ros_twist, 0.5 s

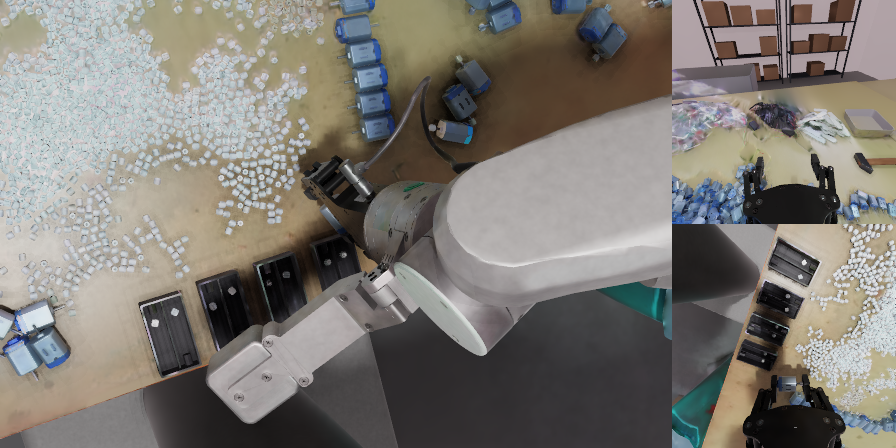R 245 -88 57, 1 -1 -100, 91 42 0, 35. L 570 232 254, 96 -13 -26, -14 -99 -1, 70. Camera 346 94 694, -16 -26 -95, -27 -91 30

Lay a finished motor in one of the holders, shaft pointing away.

right_twist: {linear: {x: -0.046, y: 0.114, z: -0.008}, angular: {x: 0.00, y: 0.02, z: -0.51}}
right_gripper: {position: 0.030}
left_twist: {linear: {x: 0.000, y: 0.000, z: 0.000}, angular: {x: 0.00, y: 0.00, z: 0.00}}
left_gripper: {position: 0.070}
